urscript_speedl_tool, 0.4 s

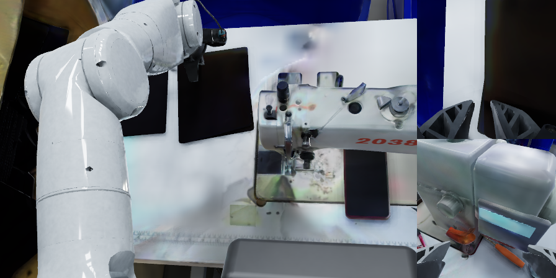R 426 772 214, -24 58 78, 95 -2 31, 79. L -202 911 645, -1 91 42, 3 42 -91, 17. Camera 941, -17 89 42, 98 19 0

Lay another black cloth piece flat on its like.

speedl(in_tool([0.000, 0.000, 0.000, 0.00, 0.00, 0.00]), a=5) # right
rq_move(0) # right
speedl(in_tool([0.027, 0.012, -0.148, -0.02, 0.01, 0.00]), a=5) # left
rq_move(56) # left
